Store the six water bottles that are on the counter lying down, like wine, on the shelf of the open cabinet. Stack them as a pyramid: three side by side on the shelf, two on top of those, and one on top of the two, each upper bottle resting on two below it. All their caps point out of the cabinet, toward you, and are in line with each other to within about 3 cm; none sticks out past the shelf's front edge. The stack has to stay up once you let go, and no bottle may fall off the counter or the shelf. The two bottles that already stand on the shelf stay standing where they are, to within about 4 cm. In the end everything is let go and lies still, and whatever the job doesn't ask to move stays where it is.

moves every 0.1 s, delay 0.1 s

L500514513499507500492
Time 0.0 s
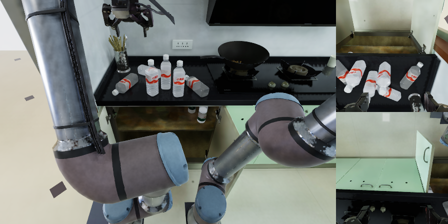C542 R634547354509587549400510501088 L466546402496588548400498494088

L499528527498515500492
L498549547497526500492
L498565563496535500490
L497578574496542500500
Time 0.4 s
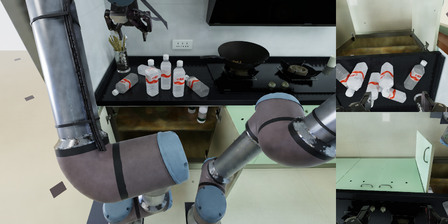C542 R634547354509587549400510501088 L466554409502589546400498508079

L496587581496546500500
L496587580497546500500
L495585577498545499500
L496573566499539499500
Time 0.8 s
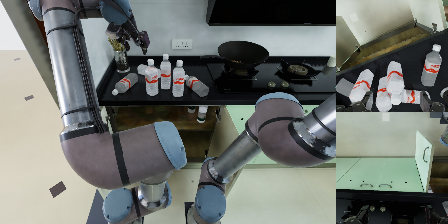C542 R634547354509587549400510501088 L465574429519590539410499544077

L496562555500533499500
L497543538500523499500
L498528524500514499500
L499516513500508500500
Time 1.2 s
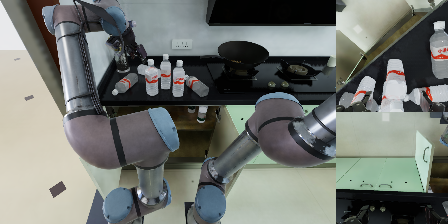C542 R634547354509587549400510501088 L463588441529590532425500566077

L499508507500504500500
L499504504
L500502502
hold
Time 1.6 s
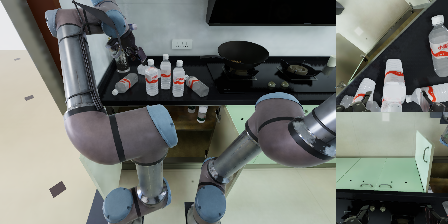C542 R634547354509587549400510501088 L463589442530590532427500568077

hold
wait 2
L509515509
L518531518
L526547527500501500500
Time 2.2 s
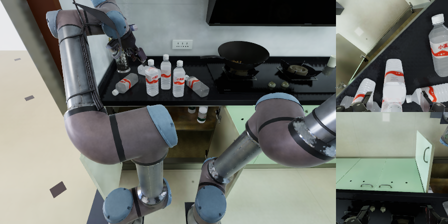C542 R634547354509587549400510501088 L464591444530590532427500568077

L532558533
L531557531
L529553528
L522540521
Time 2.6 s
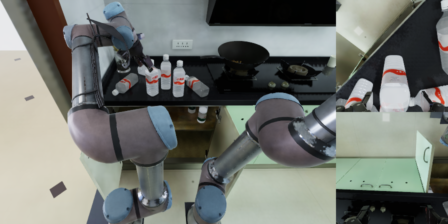C542 R634547354509587549400510501088 L472606452530590531428500569077

L516529515
L510518509500500500460
L505511506500500500460
L503506503500500500460
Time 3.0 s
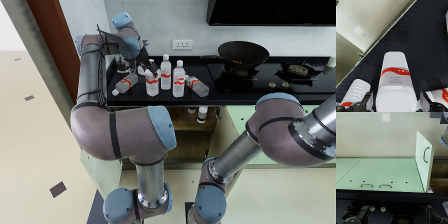C542 R634547354509587549400510501088 L475611455530590531428500569077

L501503502
L500502501500500500460
L500502500500500500460
L500499500500500500460
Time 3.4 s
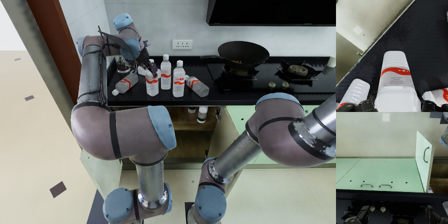C542 R634547354509587549400510501088 L475611455530590532428500569059

L500496499499500500460
L500487498
L500478497
L500470496
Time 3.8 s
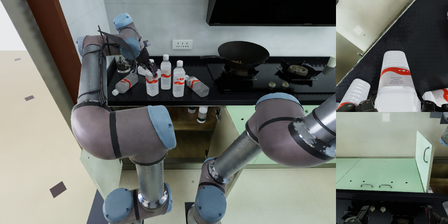C542 R634547354509587549400510501088 L475609455530590531428501569059

L499466496
L499473497
L499481498
L499489499
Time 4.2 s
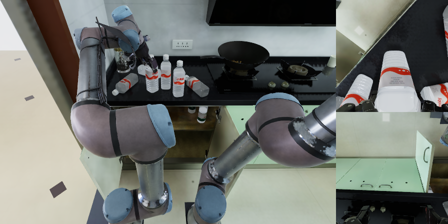C542 R634547354509587549400510501088 L475603454530590531428501569059

L499494499
L499497499
hold
hold
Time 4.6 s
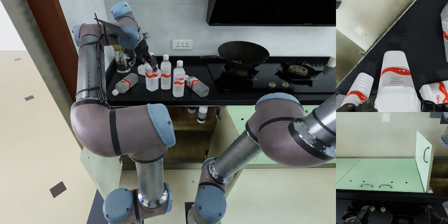C542 R634547354509587549400510501088 L475602454530590531428501569059

hold
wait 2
L500500481500505505490
L500497462499510510490
L499501437498519518490
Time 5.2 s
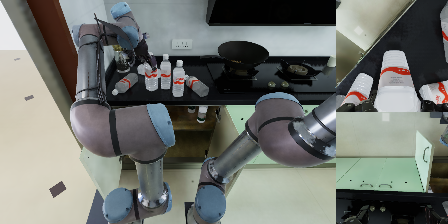C542 R634547354509587549400510501088 L475602451528591530430498572059

L499506417496525524490
L498520412497530527490
L497533413497532528490
L496555423500536530490
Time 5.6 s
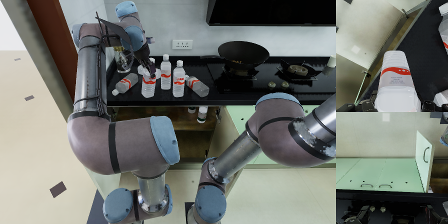C542 R634547354509587549400510501088 L475606431514596522450487586059

L496573432502538531490
L496592448507541532490
L496605461510543533490
L496614479514545534490
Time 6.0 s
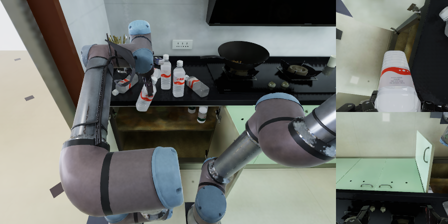C542 R634547354509587549400510501088 L474626417496597525486475596059

L497619494517547535490
L499616511519547535490
L500612523521546535490
L502601534522543533490
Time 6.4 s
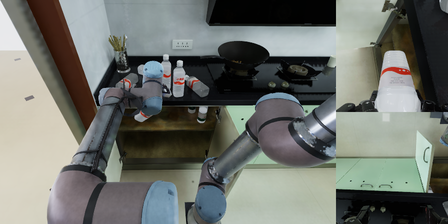C542 R634547354509587549400510501088 L474654419482588543532464588059

L503593541522541532490
L504584547522538531490
L505578552522537531490
L506575560523536531490
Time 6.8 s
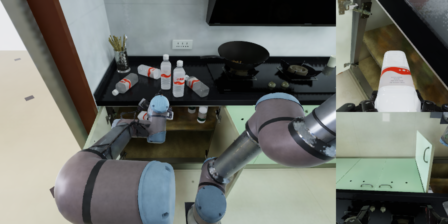C542 R634547354509587549400510501088 L474674431479574563565463566059

L507574566523537532490
L509576578524538534490
L510579589525539536490
L510579599525538537490
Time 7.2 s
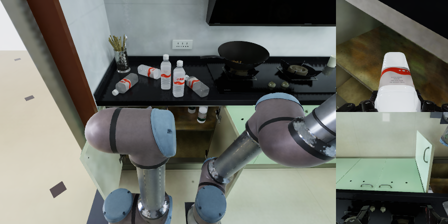C542 R634547354509587549400510501088 L475687444482560578585470543059

L511579607524537537490
L509574603520531531490
L507568593516524525490
L504555575510515516490
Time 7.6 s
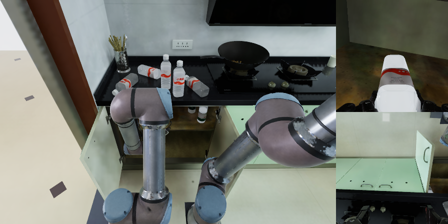C542 R634547354509587549400510501088 L477706472493540591599494510059

L502545561506509510490
L501531541503505505490
L500520526501502502490
L500511514
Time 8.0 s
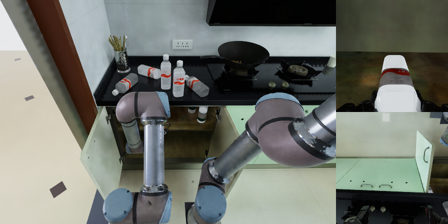C542 R634547354509587549400510501088 L477714483496536593600500505059

L500507507
L500504504
L500504502
L501503501
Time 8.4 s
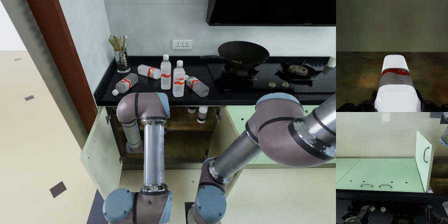C542 R634547354509587549400510501088 L477715485496536593600500505059

L501502501
hold
hold
hold
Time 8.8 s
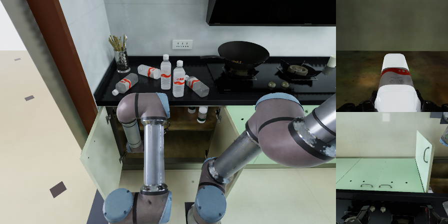C542 R634547354509587549400510501088 L477716485496536593600500505059

hold
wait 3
L499499499501500501514
L499499499501500501507
L499499499501500501507
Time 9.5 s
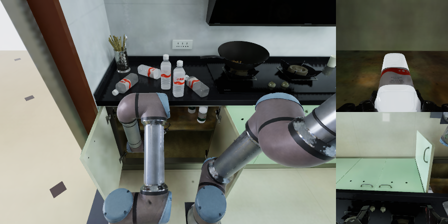C542 R634547354509587549400510501088 L477716485496536593600500505059

L499500500500500500507
L500498488
L500496476
L501489451
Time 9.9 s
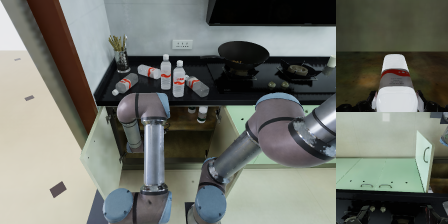C542 R634547354509587549400510501088 L477716482496536593600500505066

L501481430
L497474421499493488500
L492469417498486475500
L485464424497476460514
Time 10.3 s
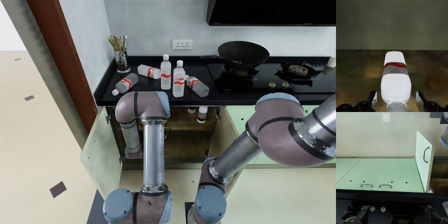C542 R634547354509587549400510501088 L477710465494537593599492509066

L480462431496469448514
L477461440495464441514
L475461446495461436514
L474461452495458435500
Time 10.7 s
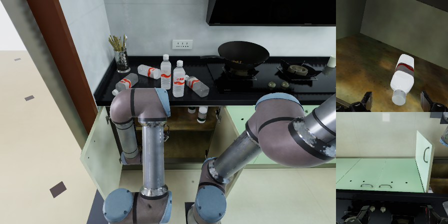C542 R634547354509587549400510501088 L473701449488544589579450536080

L473461455496457434500
L473461459496456434500
L474460461496455434500
L474459463497454434500
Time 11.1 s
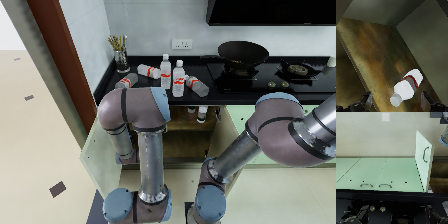C542 R634547354509587549400510501088 L467692441484553583533423555080

L475458465497454434500
L476457468497453435500
L477456470497453435500
L478454473496452436500
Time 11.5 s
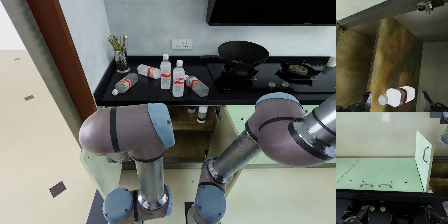C542 R634547354509587549400510501088 L461683432485563576467424556080

L478452476496451436500
L479450479496451437500
L479448481496451437500
L480447484495450437500
